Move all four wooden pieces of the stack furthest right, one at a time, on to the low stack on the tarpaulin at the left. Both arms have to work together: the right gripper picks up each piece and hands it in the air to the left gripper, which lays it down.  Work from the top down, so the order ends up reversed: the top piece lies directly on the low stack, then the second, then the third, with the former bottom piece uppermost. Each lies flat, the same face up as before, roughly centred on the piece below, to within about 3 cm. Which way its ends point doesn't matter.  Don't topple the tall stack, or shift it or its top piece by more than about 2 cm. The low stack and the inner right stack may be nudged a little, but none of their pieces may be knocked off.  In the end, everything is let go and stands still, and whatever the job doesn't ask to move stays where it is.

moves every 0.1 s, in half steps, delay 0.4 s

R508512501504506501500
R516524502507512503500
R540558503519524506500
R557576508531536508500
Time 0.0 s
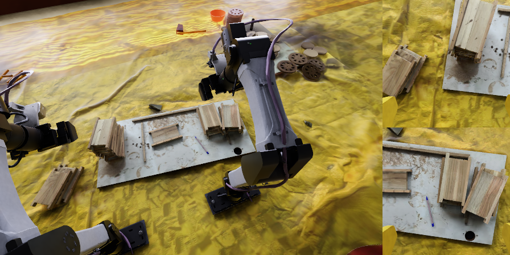C555 R519611368481589541592502538094 L394612318486588544593497536094

R576598515546548508500
R582604531560554507500
R580600543563552504500
R575588549564550502500
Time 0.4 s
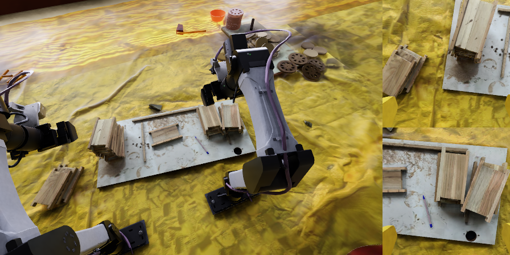C555 R523620366483589543595503532094 L394612318486588544593497536094

R556566555556536499500
R540554551548526500500
R525526546538516498500
R514506540530510499500
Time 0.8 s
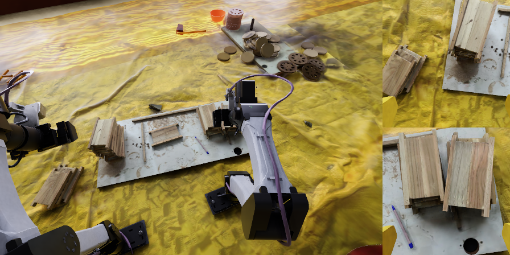C555 R535645362494581559600502508094 L394612318486588544593497536094

R506484535526506500500
R500480526519502501500
R500484517513500501500
R500488511508502501500
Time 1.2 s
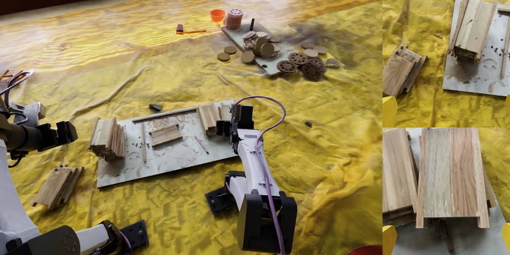C555 R540660365502572569600501497094 L394612318486588544593497536094

R501492509506502500500
R500494506
R501494507
R500494506
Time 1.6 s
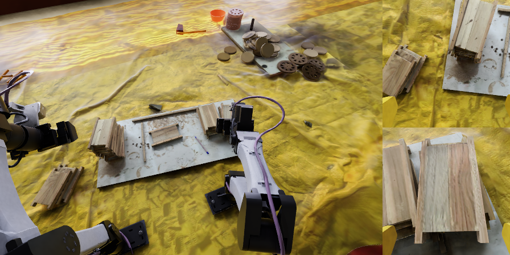C555 R540658368502567574600501496094 L394612318486588544593497536094

R500494506
R500494506
R500494506
R500494506
R502496505
R503498503
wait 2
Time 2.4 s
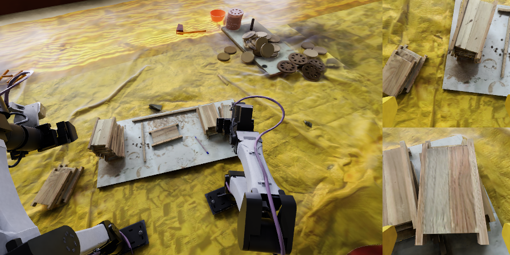C555 R540658369502566575600501496094 L394612318486588544593497536094

hold
hold
hold
hold
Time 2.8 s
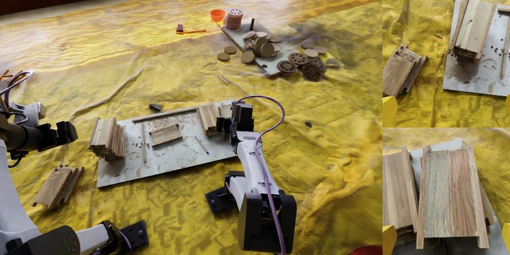C555 R540657369503565576600501495094 L394612318486588544593497536094

hold
R500508500
R499518502
R501528503
R503528503
R502520505
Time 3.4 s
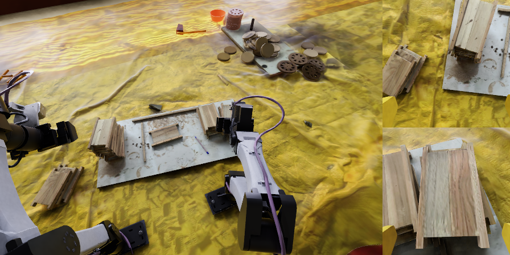C555 R540657369503565576600501495094 L394612318486588544593497536094

R501514507
R501508509506498500500
R501508509
R500506506
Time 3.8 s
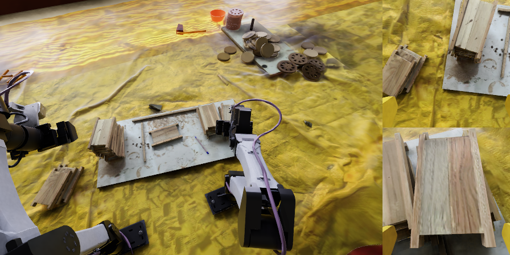C555 R540663368503567574600501495094 L394612318486588544593497536094

R500506506
R499508504
R499506504
hold
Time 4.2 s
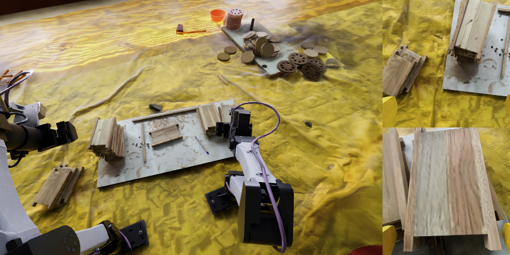C555 R541666369503566575600501495094 L394612318486588544593497536094

R499494504
R499494504
R499496502
R499496502
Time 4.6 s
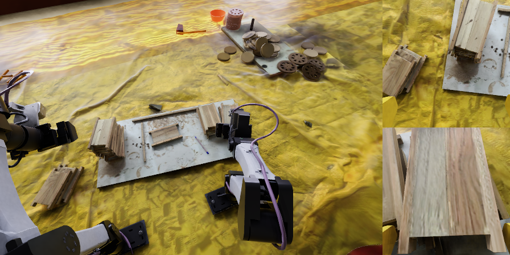C555 R541668369503566575600501494094 L394612318486588544593497536094

R499496502
R497496501
R497496501
R497496503
R497496503
R497496503
R497496501
R497496501500498500460
R497498501500498500460
R497496501500498500460
R497498501500498500460
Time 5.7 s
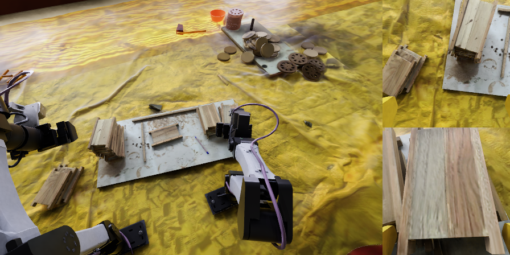C555 R541667369503565576600501494094 L394612318486588544593497536094

R497496501500498500460
R497488497498498499490 L506502502500506500500
R497480492494498500490 L511504504500510500500
R495440491494498500490 L523508507502524501500
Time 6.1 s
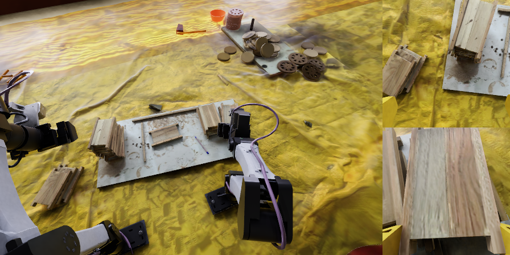C555 R541667369503565576600502494078 L394612318486588544593497536094

R496402494 L534514512504534500500
R467380491499474502490 L550518516506550500500
R439384480499452502490 L560514517510560502500
R410436462495430502490 L565512520512568503500
R391474450490416503490 L567514520514574503500
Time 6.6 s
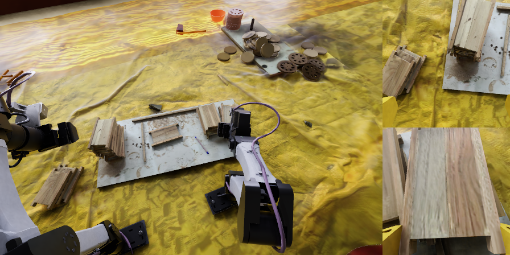C555 R541664368503567574600502494078 L395613318488589544595497532094

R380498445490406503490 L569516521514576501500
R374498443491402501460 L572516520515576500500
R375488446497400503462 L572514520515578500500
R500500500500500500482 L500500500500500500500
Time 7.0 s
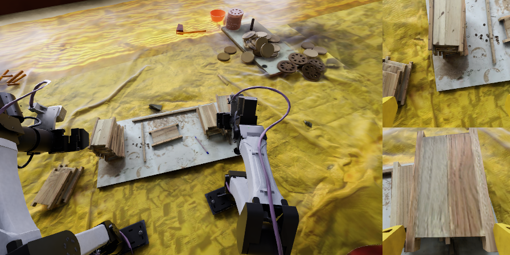C555 R533646367485564575598502518043 L403618321502589546600496502094

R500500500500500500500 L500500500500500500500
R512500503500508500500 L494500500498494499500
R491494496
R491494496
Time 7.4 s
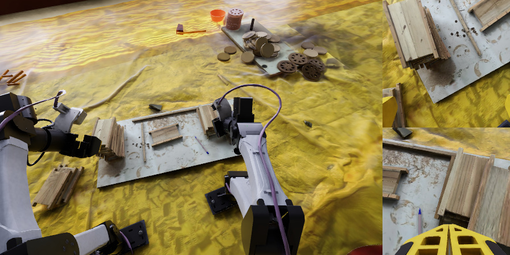C555 R519647362460567563586503552000 L411621323516587546596496474094

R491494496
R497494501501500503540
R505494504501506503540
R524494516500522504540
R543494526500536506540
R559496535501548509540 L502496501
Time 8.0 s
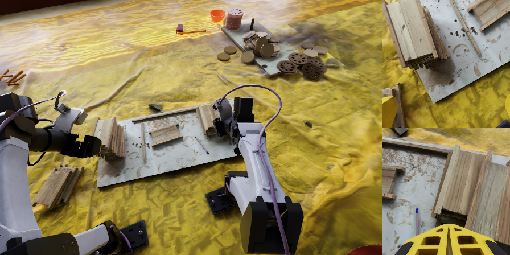C555 R521648363463567564588503548007 L410622323515587546597496475094

R565496537500554511530 L502496501
R553498530501544509513 L502496501
R539500522501534507505
R523500512500522504500
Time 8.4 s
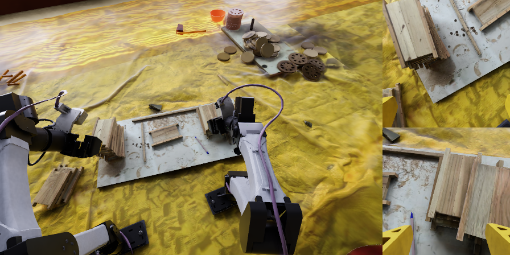C555 R524647365468566568592504539073 L410622323515588546597496475094

R513498505501512503500
R507498503501508503500
R506500502
R504500500
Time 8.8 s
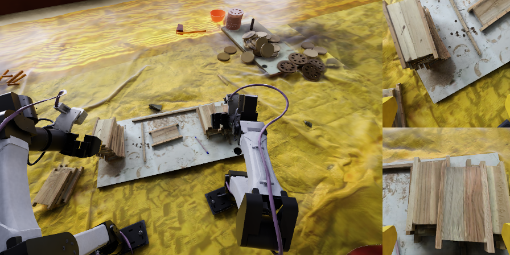C555 R531647370480565573598508520094 L410621323515587546597496475094

R504502500
R503502499
hold
R503502499
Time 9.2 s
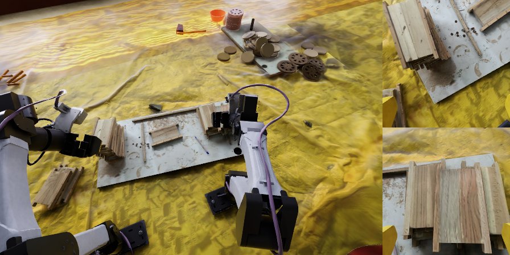C555 R532647370482564574598508517094 L410621323515587546597497475094

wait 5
R504520500
R508552501498504499500
R508564501
R505542504
R504506510
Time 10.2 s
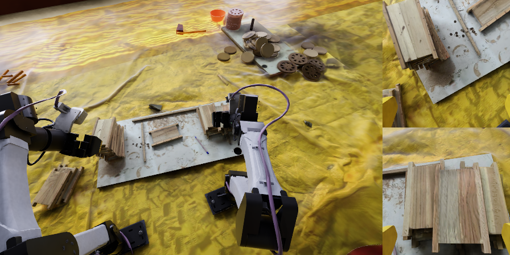C555 R533647370482564575598509516094 L410621323516587546597496475094

R503484514509500499500
R503486510
R500492504
R499492504
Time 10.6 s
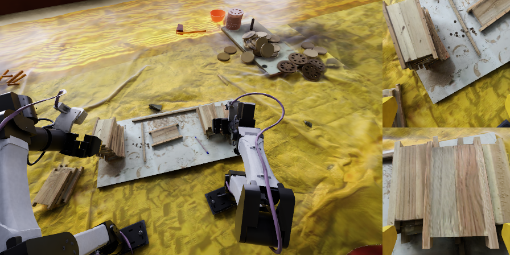C555 R534657369483568572599509514094 L410621323516587546597496475094

R499494504
R499494504
R499494504
R499494504
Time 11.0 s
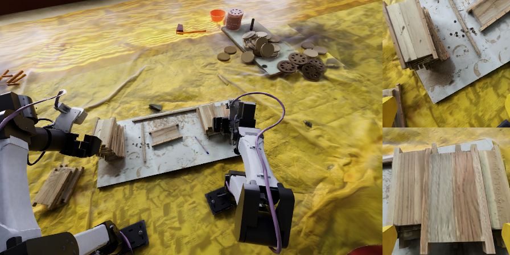C555 R534656370484566574599509513094 L410621323516587546597496475094

R497494501
R497494501
R497494501
R497494501
R497494501
R497494501
R499504502
R500514504
R502526505
R503538503501500503500
R504538501
R501530503
R499522504
R497522501
R498520499
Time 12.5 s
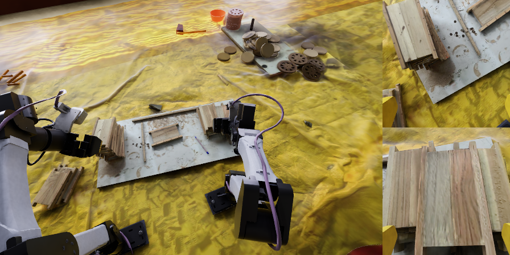C555 R535660371484565574599509513094 L410621323516587546597496475094

R498522499
R498524499
R498522499
R499516497
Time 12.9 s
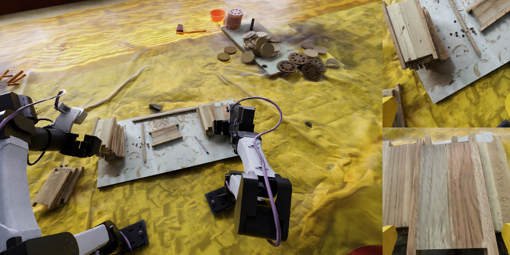C555 R535663371484565575599509513094 L410621323516587546597496475094

R499508497
R497508497
R498510495
R496510494
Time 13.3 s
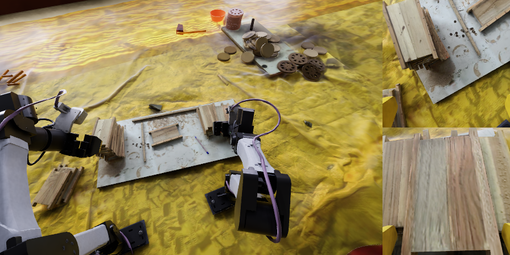C555 R535665371484564575599509513094 L410621323516587546597496475094

R496510494
R496510494
R496510494
R498510495
R496510494
R498510495
R497508497
R497508497
R497508497
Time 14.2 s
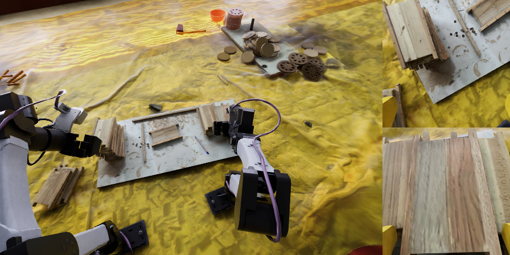C555 R535665372484564575599509513094 L410621323516587546597496475094

R497508497
R497508497
R497508497
R499504497
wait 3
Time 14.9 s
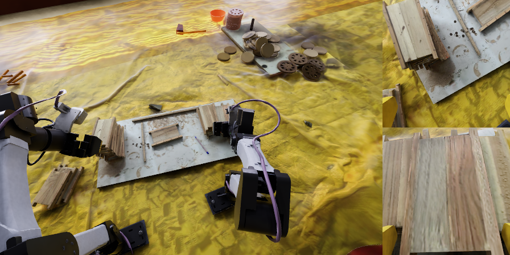C555 R535666371484564575599510513094 L410621323516587546597496475094

R500502500500498500460
R500502500500500500460
R500502500500500500460
R501500498500500500460
R501500498500500500460
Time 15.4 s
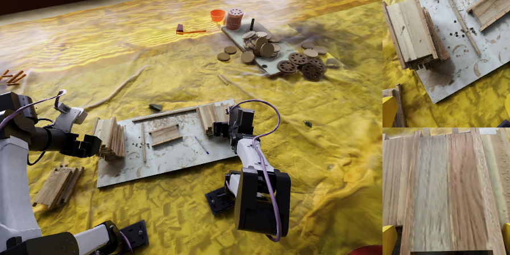C555 R535666371483564575599510513086 L410621323516587546597496475094

R500494494496500500490 L506502500502504501500
R498488488491500501490 L512502503503508499500
R498452488493500501490 L518506503503516499500
R499418491494500500490 L526508506504526500500
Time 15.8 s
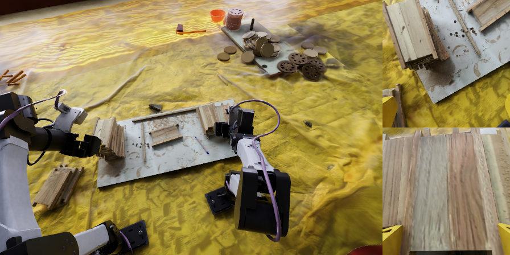C555 R535666371483564575599510513078 L410621323516587546597496475094

R477392488498482499490 L536514508504538500500
R455384482501464498490 L544522509505546498500
R424424463496442499490 L549528511505554498500
R402464450493428497490 L554530511506558496500
R390490441493418497490 L556528512508562497500
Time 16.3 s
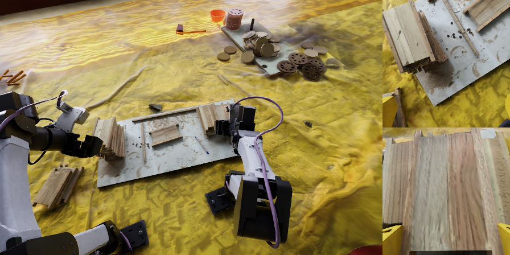C555 R535659370483566573599511514078 L412621324518587547595497469094

R389492443496414499490 L558528510509564495500
R393482449502414501490 L558528510509564495500
R393476451504412500490 L559530509507564494500
R393474451506412500490 L564532506505564493500
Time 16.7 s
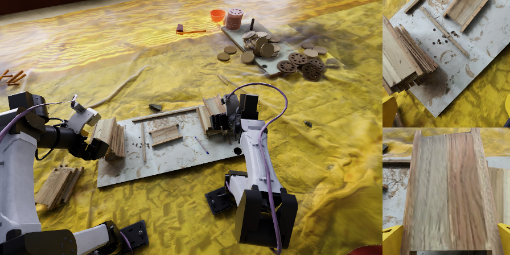C555 R525648367466566567592509538078 L418624326530585543584497446094

R395474450508412501490 L567532505504564491500
R398476448507414503490 L572538507504556491500
R400476447507414505490 L575542511503548493500
R400474447507416505490 L567542510502530494500
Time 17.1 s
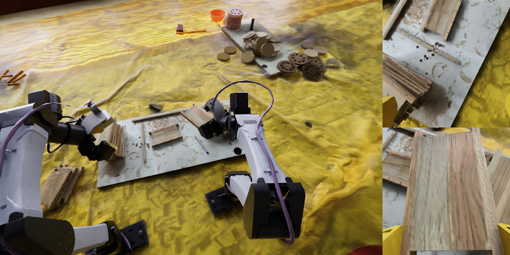C555 R509649360443568546569510572078 L426628329543584535564499424094

R403474446504416506490 L554542511500514494500
R404474444504416506490 L533532509
R406476443504416506490 L522522509
R419478444501424507490 L512512507
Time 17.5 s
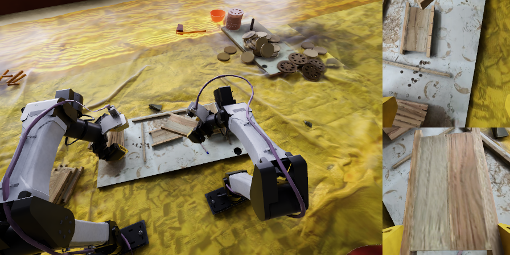C555 R494648354430569519532508594078 L437633332552582522541499409094

R429480446500432506490 L506510502499498497500
R451480455497450507490 L503510497
R466480461495462507490 L504510495
R485488479496480505490 L505510493
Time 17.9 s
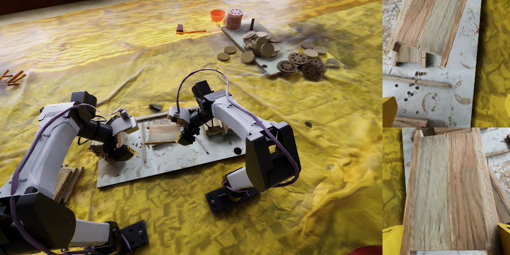C555 R478647348428569490491505599078 L442637333554582521537500407094

R494494493499490504490 L503510493
R498494495499494504490 L504510491
R498492495 L504510491
R497492492495496502490 L506510491
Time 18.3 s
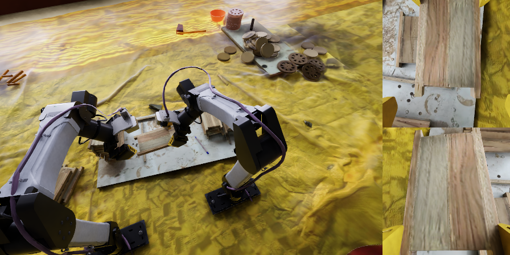C555 R470647344432569474467502594078 L442637334554581522537501407094

R497492490493498501490 L506510491
R497492490493498501490 L503510493
R497492490493498501490 L504510491
R499492491493498501490 L504510491
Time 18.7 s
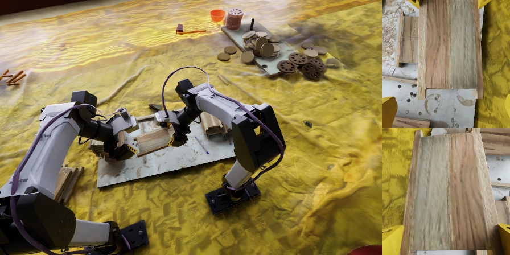C555 R469647344432569474464500593078 L442637334554581522538501407094

R499492491493498501490 L506510491
R499492491493498501490 L506510491
R497492490493498501490 L504510491
R497492490493498501490 L504510491
R497492490493498501490 L504510491
R497490490493498501490 L504510491
R499490491493498501490 L504510491
R499490491493498501490 L505506493
R499490491495498502490 L503502497
R497488490495498502490
R497488490495498502490
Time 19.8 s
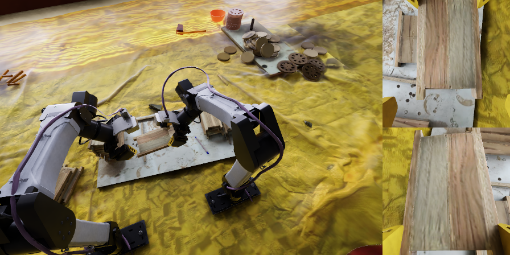C555 R469647344432569474464500593078 L442638334554582522538500407094

R500494496497500501490 L510508502
R500500500500500500490 L515518506503502497500
L520528510503502497500
L520530514506502496500
R501502496 L519522516508502497500
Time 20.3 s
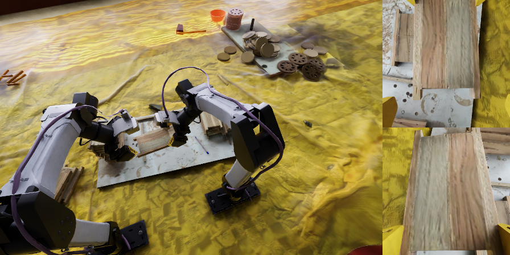C555 R469647344432569474464500593078 L442639333554582521538499407094

R504502495 L515520517508502497500
R504502495 L511516515507500499500
R502502494 L510516513
R502502494 L509514510
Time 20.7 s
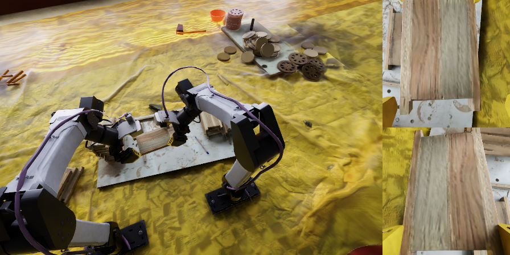C555 R469647345432569474464498593078 L445645334555581520537498407094

R502502494 L507514509
R502502494 L507514509
R502502494 L506514507
R502502494 L504510506
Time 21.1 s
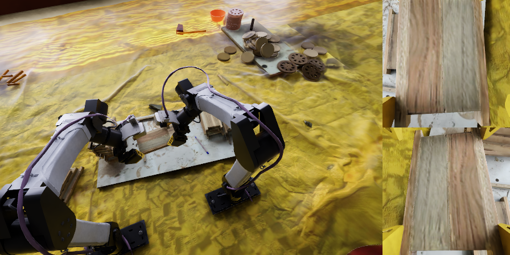C555 R469647345432569474464498593078 L446647335556580521536499407094

R502502494 L502504505
R502502494 L502502505
R502502494 L501502503
R504502495 L501502503
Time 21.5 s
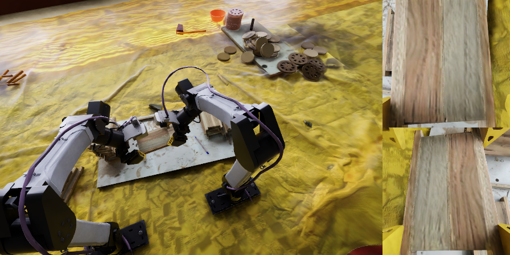C555 R469647345432569474464498593078 L447649335556580522537500407094

R504502495 L501504503
R504502495 L501504503
R502500494 L502502501
R502500494 L502504501
R501500496 L502504501
L502504501
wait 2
L502502501500502500460
L502502501500502500460
L502502501498502499460
L500502500498500499460
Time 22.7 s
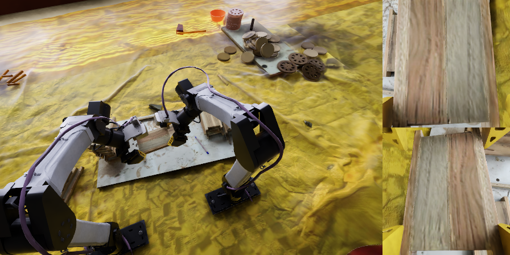C555 R469647345432569474464499593078 L447649336556580523537501407094

L500502500498500499460
hold
hold
R499498502500500500517
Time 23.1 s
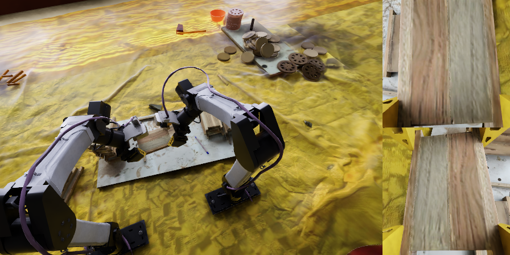C555 R469647344432569474463500593078 L447650336556580523537501407078

R499498502500500500517
R499498502500500500516
hold
L500496500
L501496498
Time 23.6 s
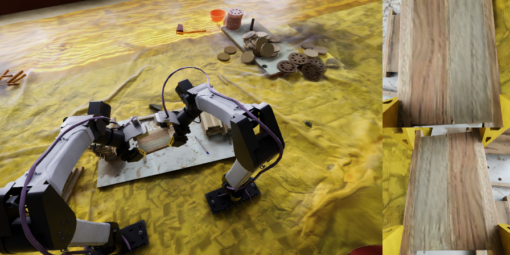C555 R469647344432569473463500593086 L447650336556580522537500407078

R512496507 L486490497503502499490
R525496512499502502500 L473486491
R559494524499506504500 L442476479504502500490
R587490530499508504500 L413464470504500500490
